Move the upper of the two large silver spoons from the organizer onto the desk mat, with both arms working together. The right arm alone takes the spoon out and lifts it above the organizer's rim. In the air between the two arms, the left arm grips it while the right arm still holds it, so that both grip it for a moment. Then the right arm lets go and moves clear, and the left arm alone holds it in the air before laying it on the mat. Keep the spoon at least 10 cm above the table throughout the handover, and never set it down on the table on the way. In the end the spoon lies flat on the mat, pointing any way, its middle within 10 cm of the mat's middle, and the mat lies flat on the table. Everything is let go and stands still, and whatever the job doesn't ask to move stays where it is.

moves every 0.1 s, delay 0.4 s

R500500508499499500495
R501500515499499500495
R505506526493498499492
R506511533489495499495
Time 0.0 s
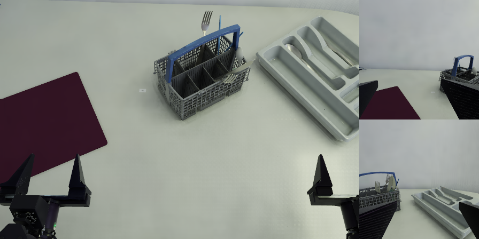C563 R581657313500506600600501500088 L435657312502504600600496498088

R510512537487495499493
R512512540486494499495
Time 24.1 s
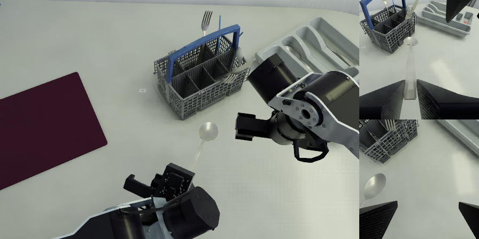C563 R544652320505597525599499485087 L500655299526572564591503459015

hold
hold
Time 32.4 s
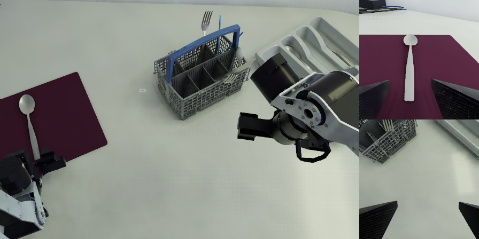C563 R545652320505597525599499485087 L404697329470554579594499535064

L503470491503500501514
L503473492503500501509
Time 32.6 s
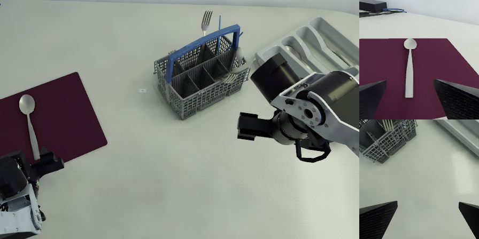C563 R545652320505597525599499485087 L405692326470554579594499535070

L501480497503500501505
L500489500
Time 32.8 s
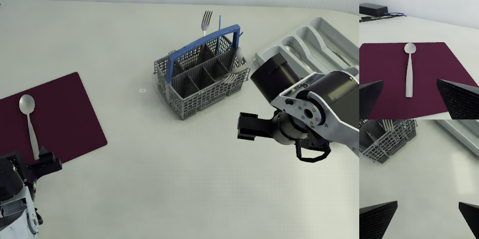C563 R545652320505597525599499485087 L406686323470554579594499535081

L499496501
hold
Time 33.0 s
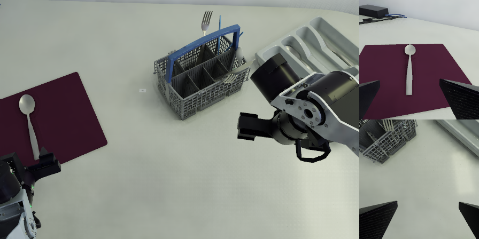C563 R545652320505597525599499485087 L407682322470552580594499535087

hold
hold
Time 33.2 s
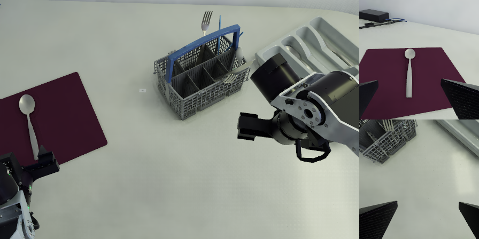C563 R545652320505597525599499485087 L407680322470551581594499535087

hold
hold
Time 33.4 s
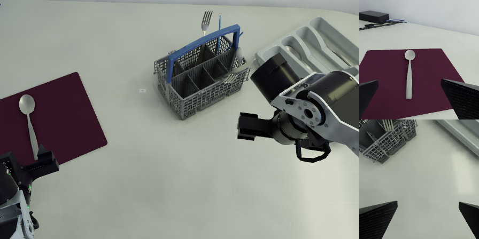C563 R545652320505597525599499485087 L407680322470551581594499535087

hold
hold
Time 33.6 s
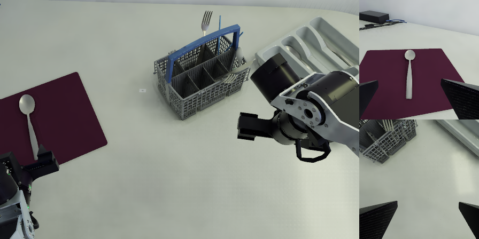C563 R545652320505597525599499485087 L407680322470551581594499535087

hold
hold
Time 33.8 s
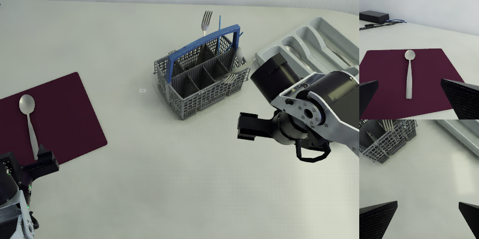C563 R545652320505597525599499485087 L406680322470551580594499535087

hold
hold
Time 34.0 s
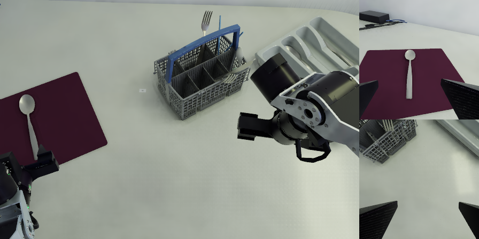C563 R545652320505597525599499485087 L406680322470551580593499536087

hold
hold
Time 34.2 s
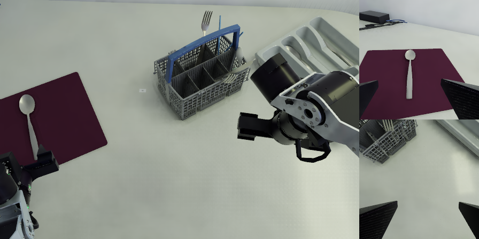C563 R545652320505597525599499485087 L406680322470551580593499536087

done
